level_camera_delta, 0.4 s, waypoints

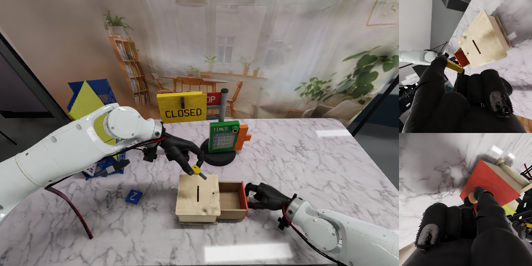R 175 650 263, -94 33 -4, -2 -17 -99, 22, tips 20 -121 196, 20 -154 194, -3 -121 122, 12 -123 89, 27 -118 103. L -22 468 281, 60 43 -68, 33 63 70, 41, tips -19 109 220, -23 160 202, -22 118 121, -8 119 114, 8 117 107. Camera 704, 0 73 68, 100 0 0

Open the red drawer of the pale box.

R503501500500500500512t496503502i499496502 L508498492529515514459t499500500i500500500m500500500
